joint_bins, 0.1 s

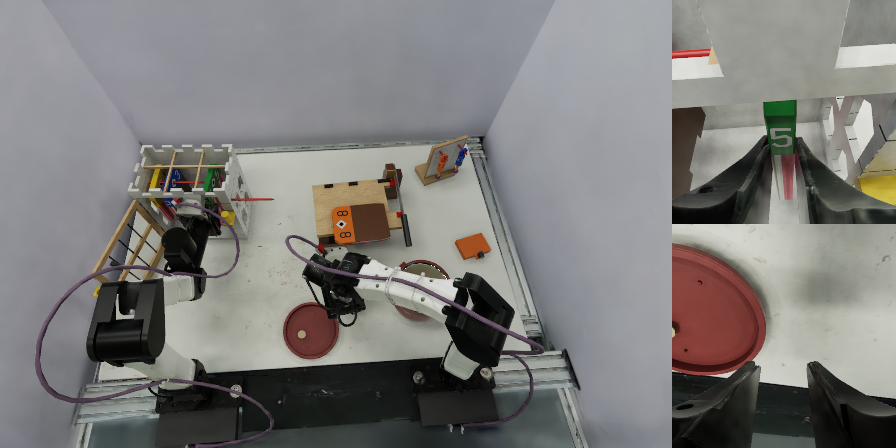R joints 57 97 68 -55 7 47, 163 -51 82, 18 4 -98, 18 -98 -1, 34. L joints 0 97 32 63 7 0, 451 285 156, 99 -13 -3, -13 -99 -1, 14. Camera -99 -21 995, 49 -3 -87, -7 -100 -1

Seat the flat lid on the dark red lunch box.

129 132 127 132 128 128 98 128 128 128 128 128 128 0
